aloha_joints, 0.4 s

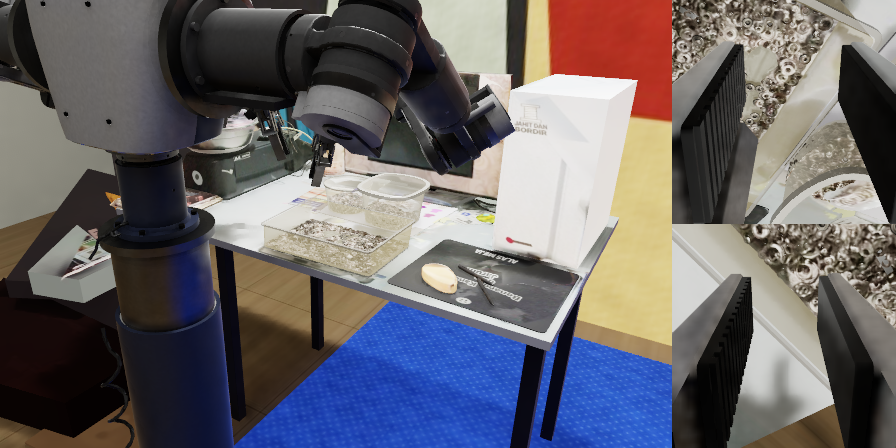R joints -34 90 47 -86 52 108 103, 447 -7 152, 4 31 -95, -69 -68 -25, 23. L joints 23 92 -47 -86 126 -113 0, 447 89 197, 14 -28 -95, 90 44 0, 33. Camera -541 -698 539, 78 50 -39, 54 -84 0
[0.410, 1.606, -0.826, -1.504, 2.200, -1.971, -0.001, 0.44, -0.587, 1.564, 0.813, -1.505, 0.910, 1.882, 1.803, 0.31]

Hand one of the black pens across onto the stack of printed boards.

[0.410, 1.606, -0.826, -1.504, 2.200, -1.971, -0.001, 0.43, -0.516, 1.406, 0.709, -1.545, 1.004, 1.853, 1.393, 0.29]
